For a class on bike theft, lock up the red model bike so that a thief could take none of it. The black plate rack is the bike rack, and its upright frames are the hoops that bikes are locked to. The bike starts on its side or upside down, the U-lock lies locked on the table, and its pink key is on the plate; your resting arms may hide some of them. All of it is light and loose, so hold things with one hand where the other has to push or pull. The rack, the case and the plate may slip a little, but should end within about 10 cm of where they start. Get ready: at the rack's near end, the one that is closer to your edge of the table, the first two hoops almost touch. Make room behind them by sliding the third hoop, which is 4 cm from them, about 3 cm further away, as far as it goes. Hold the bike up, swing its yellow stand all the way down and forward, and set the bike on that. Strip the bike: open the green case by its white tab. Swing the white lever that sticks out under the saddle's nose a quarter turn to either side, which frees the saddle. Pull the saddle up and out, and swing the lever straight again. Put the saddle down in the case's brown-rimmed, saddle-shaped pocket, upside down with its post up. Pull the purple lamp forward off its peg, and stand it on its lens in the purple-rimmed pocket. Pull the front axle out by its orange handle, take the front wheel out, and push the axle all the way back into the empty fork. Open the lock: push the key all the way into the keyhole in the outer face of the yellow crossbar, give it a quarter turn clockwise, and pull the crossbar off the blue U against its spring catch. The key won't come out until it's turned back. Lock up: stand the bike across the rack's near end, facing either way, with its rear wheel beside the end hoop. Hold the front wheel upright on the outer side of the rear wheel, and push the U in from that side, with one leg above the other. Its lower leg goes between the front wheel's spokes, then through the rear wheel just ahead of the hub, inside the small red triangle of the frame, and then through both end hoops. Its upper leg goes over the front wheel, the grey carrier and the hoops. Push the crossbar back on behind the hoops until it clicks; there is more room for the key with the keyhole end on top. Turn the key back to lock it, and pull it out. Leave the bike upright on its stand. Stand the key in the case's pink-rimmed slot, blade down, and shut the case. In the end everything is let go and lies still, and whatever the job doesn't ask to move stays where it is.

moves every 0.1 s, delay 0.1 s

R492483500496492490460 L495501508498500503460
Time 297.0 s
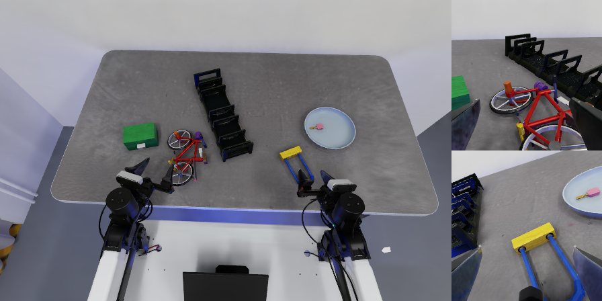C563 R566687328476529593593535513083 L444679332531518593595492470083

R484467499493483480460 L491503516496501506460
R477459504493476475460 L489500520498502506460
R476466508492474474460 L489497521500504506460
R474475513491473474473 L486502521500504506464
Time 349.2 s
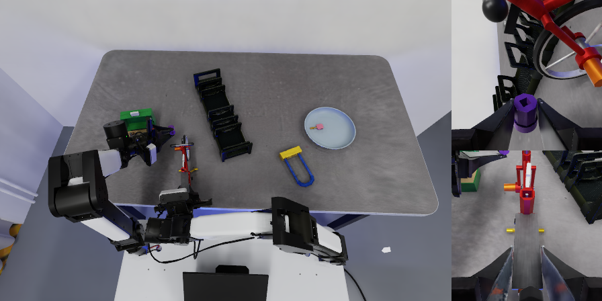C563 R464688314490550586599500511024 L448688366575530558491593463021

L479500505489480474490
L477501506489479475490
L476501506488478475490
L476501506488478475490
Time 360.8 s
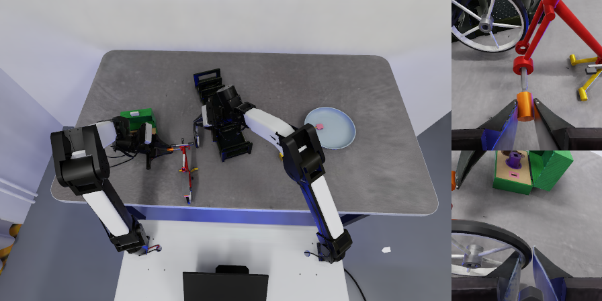C563 R466695376416554509491470595008 L447703354581558514511508401014

R491505476496498503493
R488500491499499503493
R491497498
R495499498
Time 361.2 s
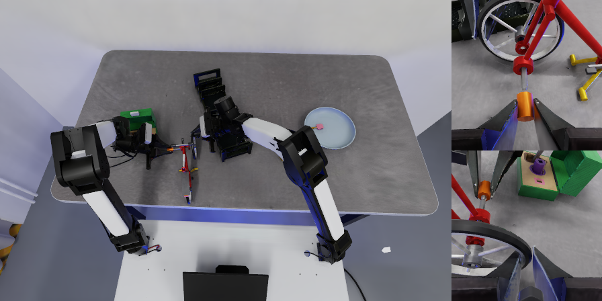C563 R464698368415553505489474596008 L447703354581558514511508401014

R497501499
R497501499
R497501499
R497501499
R497500499
R498499499
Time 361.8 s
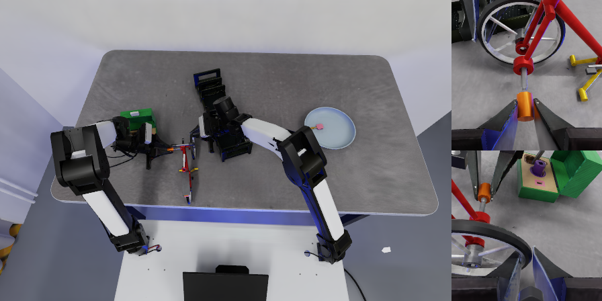C563 R463698368415553505490474596008 L447702354581557514511508401014

hold
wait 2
L504500501
L507500501
L509500501
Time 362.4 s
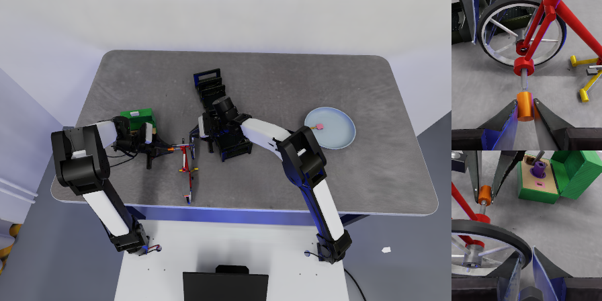C563 R463698368415552505489474596008 L448702355581557514511509401014

L509500501
L510500501
L510500500
L509500500
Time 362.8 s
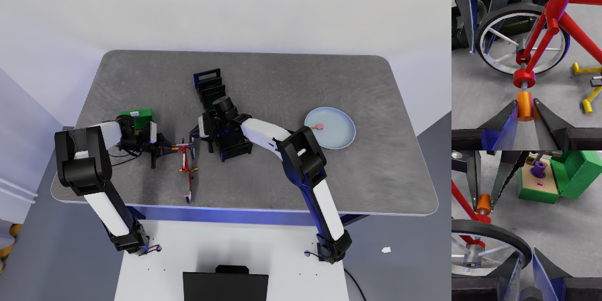C563 R463698368415552505490474596008 L451702355581557514511509401014

L509500501
L505501500
L502501499
hold
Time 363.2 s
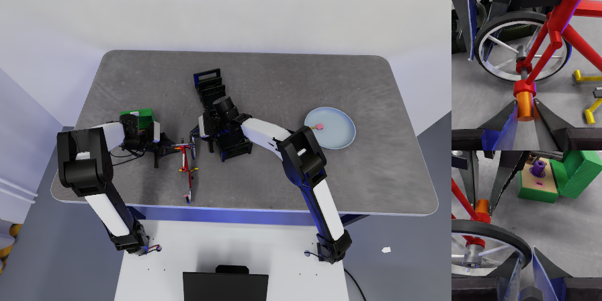C563 R463698368415553505490474596008 L453702355581557514511509401014

hold
R499500499 L501500499499500500517
L501500499500500500517
L492495497500500501513
R501501502 L481490496
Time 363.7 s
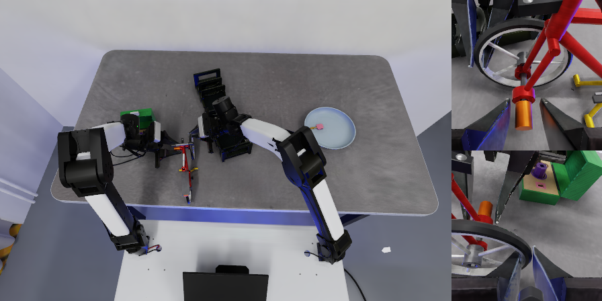C563 R462698367415552505489474596008 L454701355582556514511509401029

R513493499500503499493 L484484492493499502500
R525486496500505499493 L492480488487498503500
R537473489502514497493 L500484486482497504500
R544464483504522496493 L503488485479495504500
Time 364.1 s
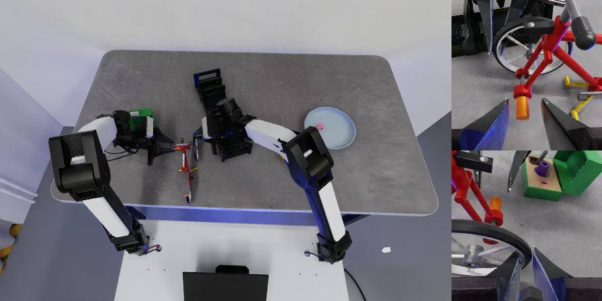C563 R470693364417554510495475597008 L450693353581558510514499401030

R547466478504526495493 L504494485478495504500
R549472476504528495493 L503495486479495504500
R554482475503530494493 L503498486479495505500
R556485475504531494493 L504499486479495505500
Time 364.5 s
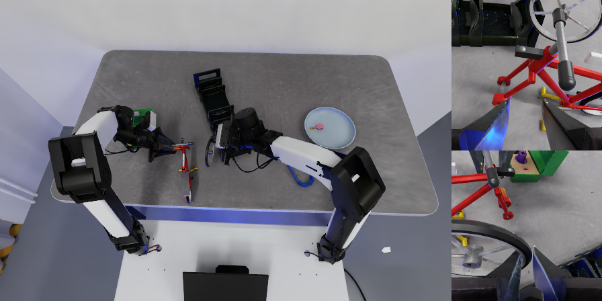C563 R486682353426558535520470593008 L453690349579561501519477405030

R557488475504532494493 L504501487479495505500
R559491474504532493493 L503502487479495504500
R561496473503532493493 L503505487479495504500
R563499472503533493493 L503507486479495504500
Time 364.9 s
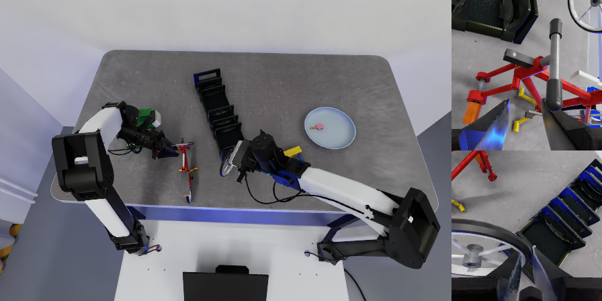C563 R506677340449560561549463579008 L455690345577563491526455414030

R564505472503533493493 L504512486479495505500
R565509471504533493493 L503516487480496505500
R564517472504533493493 L501512491487498504500
R562523473505532493493 L498507494494499503500
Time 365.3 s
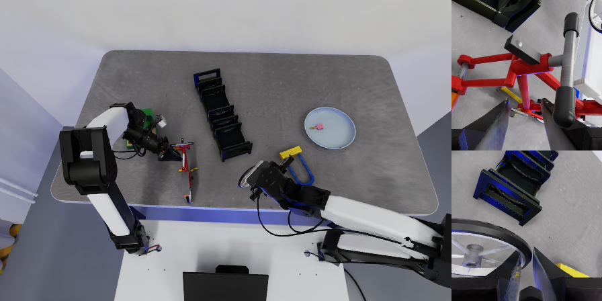C563 R527680327480562576571456555008 L458693341576562481533438429030

R541514485504521496493 L497503496498500502500
R521501497504511499493 L497503497
R508494504504505501493 L497502498
R506494504504503500493 L497502498
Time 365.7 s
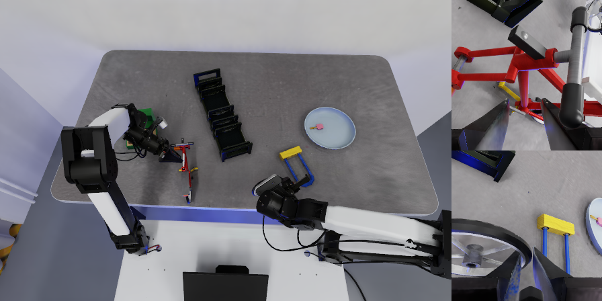C563 R539686321499562579579452539008 L458694340576562480534436431030

R505494503504502499493 L497502498
R505494503504502499493 L498501499
R504496502503501499493
R503498501
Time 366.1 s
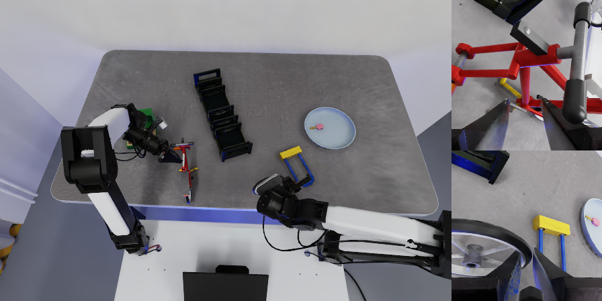C563 R539685322500560580579451536008 L457694340575563479535436431030

hold
hold
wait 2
L506506498500500500491
L513511497500500501491
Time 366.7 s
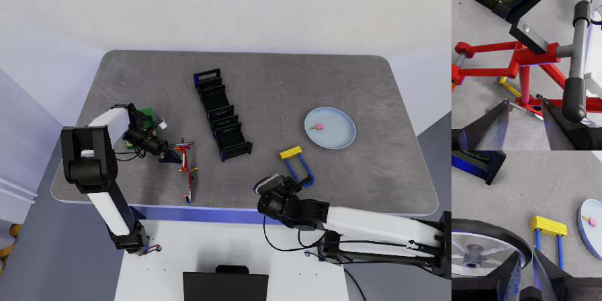C563 R540684322501559581579450535008 L457695340575563479534436432026

L517514497500500500495
L517514499
L511508500
L506502502
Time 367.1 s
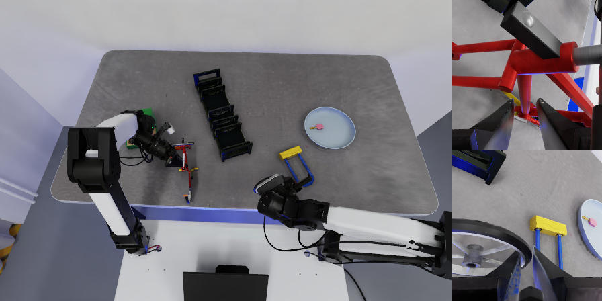C563 R540684322501559581579450535008 L462700338574564478534436431022

L503499502
L503499501
L503499501
L502499501
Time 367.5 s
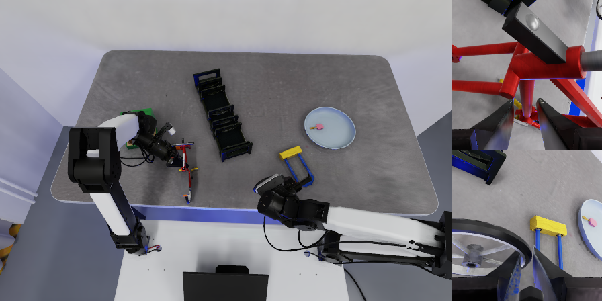C563 R540684322501559581579450535008 L463700338574564478535436431022

L502499501
hold
hold
hold
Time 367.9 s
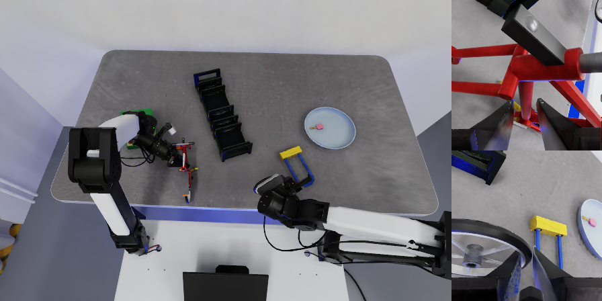C563 R540684322501559581579450535008 L463700338575563479535436431022

hold
L500500500500500500479
L500500500500500500479
L500500500500500501492
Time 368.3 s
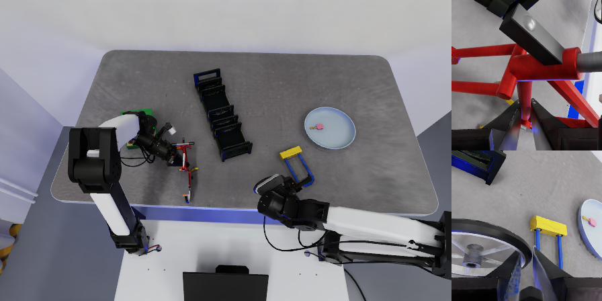C563 R540684322501559581579450535008 L463700338575563479534436432009

L499500500500500501492
L499500500500500501492
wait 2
L499490497500497500492
L499479494500494500492
L501473487499484498492
L502474480498475497492
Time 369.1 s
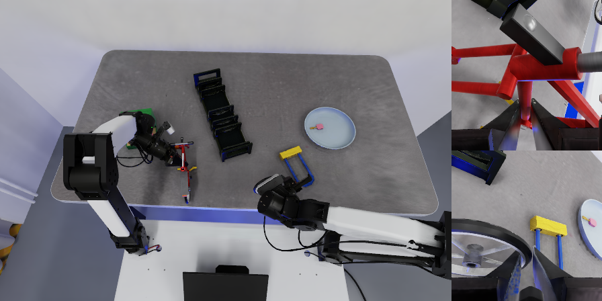C563 R540684322501559581579450535008 L462696336574566484540439432009

L506478483498470496492
L510481491499469495492
L513484497500470494492
L514487500500470495492
